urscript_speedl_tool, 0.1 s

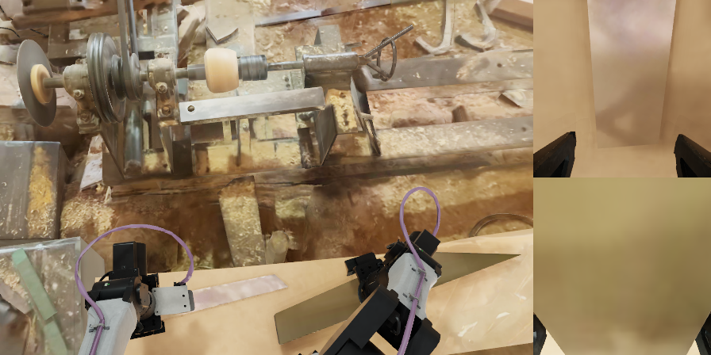R 205 979 101, -22 97 -7, 33 0 -95, 89. L -246 959 70, -5 100 0, 21 1 -98, 64. Camera 1011, 0 93 36, 100 0 0

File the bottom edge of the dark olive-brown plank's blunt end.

speedl(in_tool([-0.008, -0.005, -0.147, 0.01, 0.01, -0.04]), a=5) # right
rq_move(0) # right
speedl(in_tool([-0.009, -0.034, -0.143, 0.00, 0.00, 0.00]), a=5) # left
rq_move(73) # left
